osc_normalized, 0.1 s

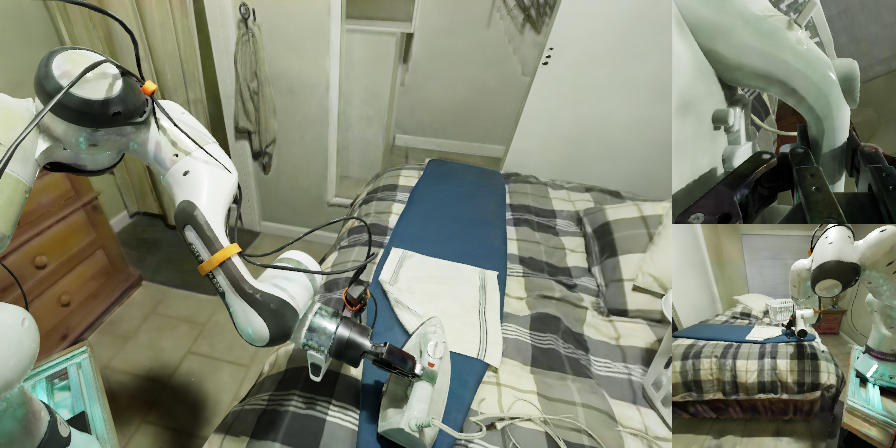R 538 -269 173, 47 -88 -10, -31 -27 91, 27. Camera 214 -405 714, 52 62 -59, 78 -63 2

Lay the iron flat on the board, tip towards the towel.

[0.007, 0.002, -0.031, -0.046, 0.097, -0.042, 0.99]
